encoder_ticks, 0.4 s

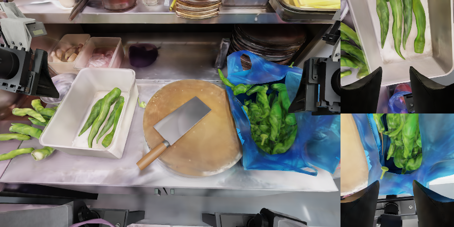R joints -13 76 93 -78 -4 -7, 254 -302 277, 48 -5 -87, -10 -100 0, 50. L joints 21 87 102 -79 18 31, 300 328 278, 50 -13 -85, -25 -97 1, 41. Camera 53 -6 564, 53 4 -84, 3 -100 -2
1896,2910,3107,1157,2006,1970,50,2292,3040,3213,1152,2250,2402,41

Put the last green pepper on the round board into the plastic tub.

done
